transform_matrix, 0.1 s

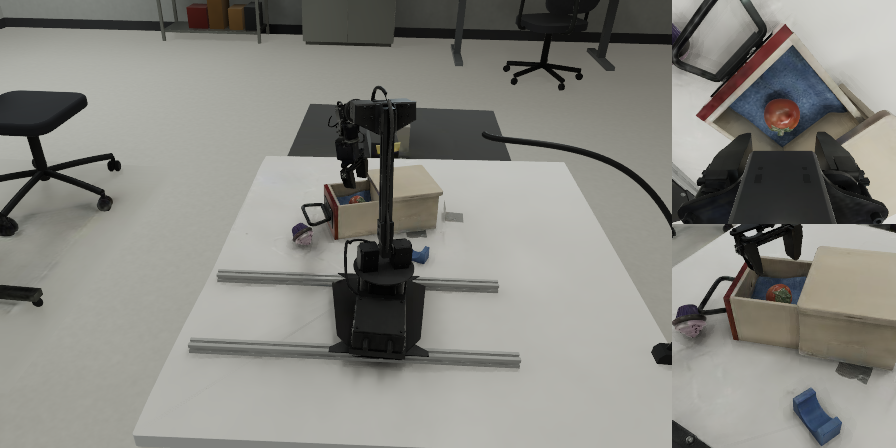R 307 77 129, 0 -13 -99, 92 -39 5, 50. Camera -868 -6 725, 85 9 -52, 11 -99 0
matrix: 0.389 0.921 -0.003 0.307 0.914 -0.387 -0.126 0.077 -0.117 0.047 -0.992 0.129; gripper: 0.050

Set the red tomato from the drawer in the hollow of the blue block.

matrix: 0.384 0.923 -0.008 0.308 0.914 -0.381 -0.137 0.080 -0.130 0.045 -0.991 0.124; gripper: 0.052
